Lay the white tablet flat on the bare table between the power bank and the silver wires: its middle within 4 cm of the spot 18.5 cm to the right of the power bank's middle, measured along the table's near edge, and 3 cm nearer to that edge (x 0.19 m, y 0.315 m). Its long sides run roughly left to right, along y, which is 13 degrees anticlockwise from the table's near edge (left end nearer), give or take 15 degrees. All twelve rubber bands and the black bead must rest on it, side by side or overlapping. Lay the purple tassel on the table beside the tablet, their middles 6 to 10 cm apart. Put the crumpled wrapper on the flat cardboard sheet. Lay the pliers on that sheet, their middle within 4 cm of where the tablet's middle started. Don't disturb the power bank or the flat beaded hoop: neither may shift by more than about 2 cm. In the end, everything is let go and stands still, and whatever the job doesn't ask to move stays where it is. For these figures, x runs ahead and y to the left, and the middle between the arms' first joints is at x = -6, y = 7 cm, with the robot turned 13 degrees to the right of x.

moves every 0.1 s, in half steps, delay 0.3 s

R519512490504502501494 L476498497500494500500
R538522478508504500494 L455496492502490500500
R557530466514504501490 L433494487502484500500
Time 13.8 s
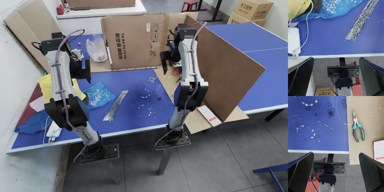C548 R538623410491589544598500519086 L417623387494589545599500514087

R560520462524502501493 L423488486503486503500
R559514468531498501489 L425484485506488501500
R555516474531496501493 L428482481508490502500
R554520480531494501489 L432482474508490502500
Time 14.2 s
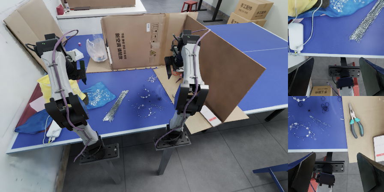C548 R546629406494590543599500513077 L409624385489589544597500523087

R554522480529492498493 L434482473508490502500
R552522481529490498489 L438482467508490502500
R552518481531490497493 L441482462506492501500
R552520481531490497489 L447484455506492501500
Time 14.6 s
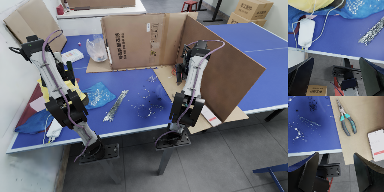C548 R557635398496586552600500506063 L395623380483588543594501535087

R552520481531490497493 L452484450506492501500
R552520481532488495489 L460488442506492499500
R551518483532488495493 L465486437506490499500
R549518483530486493489 L472486434506490499500
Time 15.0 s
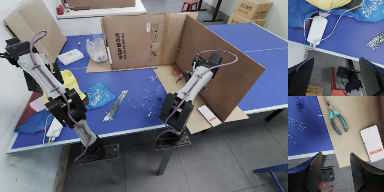C548 R569642392499581559600501501050 L383621373476587543589502545087

R549518485530486493493 L481486432506492499500
R551524485530488495489 L490486428506492499500
R555530484530488497493 L497484425506492499500
R555530484530490497489 L503484425506492499500
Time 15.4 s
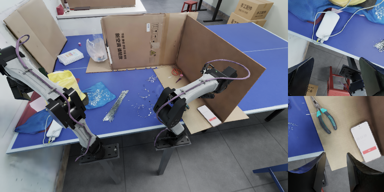C548 R580647385502574567600500497037 L374621362471586541583502555087

R555526484530490495493 L507484426508492502500
R555526484530492495489 L509482426508492502500
R555526484530492495492 L508484428508492502500
R555526484530494495490 L510488437506494499500
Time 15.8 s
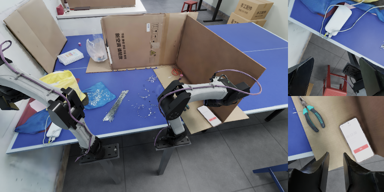C548 R591654379503568573600501494024 L368621349466586539577502564087

R555526484530496495494 L511488445506496499500
R557526484530496495493 L515488471506502499500
R560526487530498493500 L518488494506506499500
R563526492530498493494 L519488508506510499500
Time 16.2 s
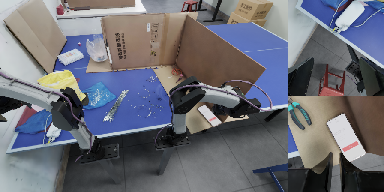C548 R602661373505561579600502493011 L365620335460584536569502572087

R569520495529500488500 L518488510506508499500
R552502504525500487500 L519488508507508497500
R548500507523500489500 L519488508505506497500
R543498508523502491500 L515490506504504499500
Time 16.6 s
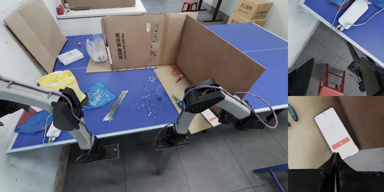C548 R611670368506554584599504491000 L365620332460584536569502573087

R544506506524502493500 L509498504
R536504506522502495500 L506502501
R531496507520502494500
R529490509518502494500
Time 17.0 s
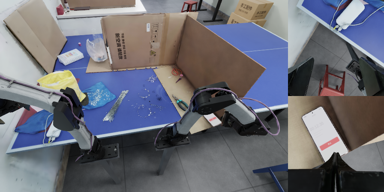C548 R617675368508549587599502490000 L366618333461583539571501571087

R527490508517502496500
R525492508517502498500
R521492507516502500500
R521490507516502500500
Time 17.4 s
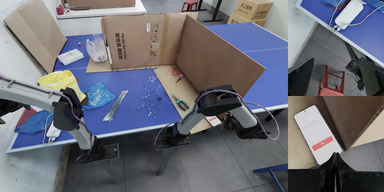C548 R621679367510545589599501489000 L367618333461583539571500571087

R519490506516502500500
R515486507516502500500
R511484507514502501500
R506480508514502501500
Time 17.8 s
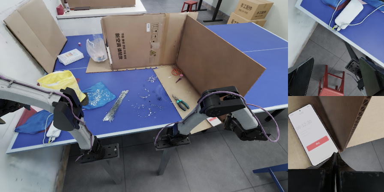C548 R623681367510544589599500488000 L367618333461583539571500571087

R505482507514502501500
R505482507514500503500
R503482507514500503500
R501484506511500505500
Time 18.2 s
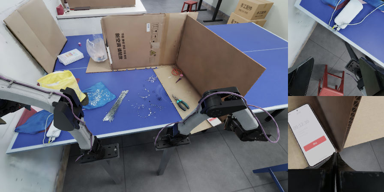C548 R624681367511543590599499488000 L367618333462583539571499571087

R494488507507500504500
R491494504505500505500
R493498503
R496500501
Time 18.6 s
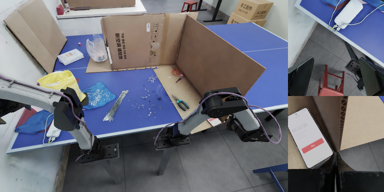C548 R626680368512539591599499488000 L367618333461583539571499571087

hold
hold
hold
hold
